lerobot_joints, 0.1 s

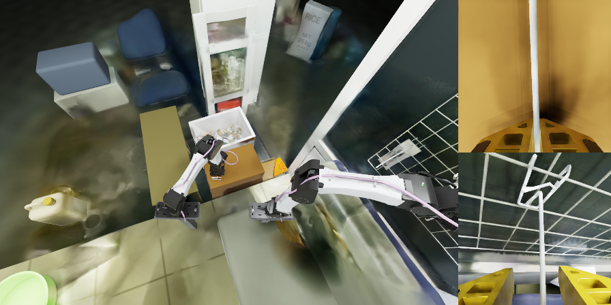R joints -105 91 106 -47 -15 -39, -74 -662 716, 4 -86 -51, -85 -29 43, 33. L joints -29 170 82 5 -3 -25, 329 56 15, 12 0 -99, -7 -100 -1, 3. Camera -197 -12 1264, 49 -1 -87, 1 -100 1
{"right_j1.pos": -105.2, "right_j2.pos": 90.6, "right_j3.pos": 106.0, "right_j4.pos": -47.3, "right_j5.pos": -15.3, "right_j6.pos": -39.3, "right_grip.pos": 35, "left_j1.pos": -28.7, "left_j2.pos": 170.4, "left_j3.pos": 81.7, "left_j4.pos": 4.6, "left_j5.pos": -2.9, "left_j6.pos": -24.5, "left_grip.pos": 3}

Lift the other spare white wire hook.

{"right_j1.pos": -105.1, "right_j2.pos": 90.3, "right_j3.pos": 105.7, "right_j4.pos": -45.9, "right_j5.pos": -14.8, "right_j6.pos": -39.3, "right_grip.pos": 36, "left_j1.pos": -28.7, "left_j2.pos": 170.4, "left_j3.pos": 81.7, "left_j4.pos": 4.6, "left_j5.pos": -2.9, "left_j6.pos": -24.5, "left_grip.pos": 0}
